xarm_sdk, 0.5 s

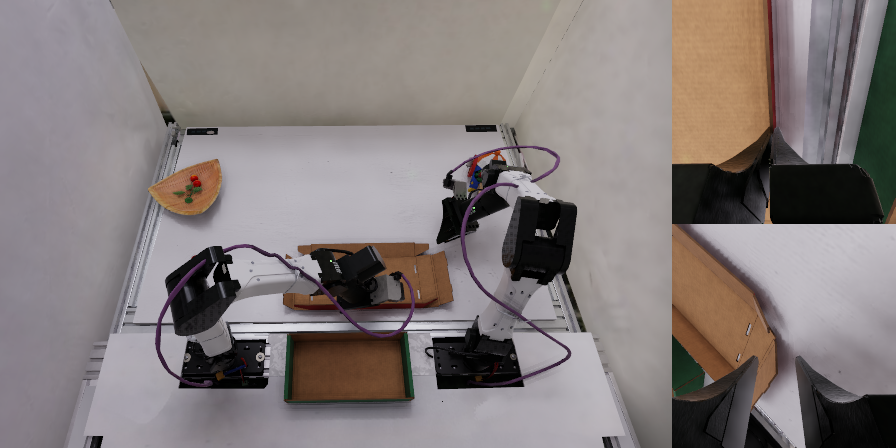R 304 -260 46, 3 65 -76, 38 -71 -59, 35. L 122 -20 26, 2 -43 -90, -100 -2 -1, 2. Camera -181 18 937, 51 1 -86, 0 -100 -1
right.set_servo_cartesian([303.8, -260.5, 45.9, -142.1, -15.4, 16.5])
right.set_gripper_position(339)
left.set_servo_cartesian([122.2, -19.9, 25.7, -179.4, -25.2, -89.2])
left.set_gripper_position(24)

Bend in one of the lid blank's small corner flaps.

right.set_servo_cartesian([305.8, -246.2, 31.4, -140.9, -14.8, 15.8])
right.set_gripper_position(345)
left.set_servo_cartesian([122.2, -19.8, 25.7, -179.4, -25.2, -89.2])
left.set_gripper_position(0)
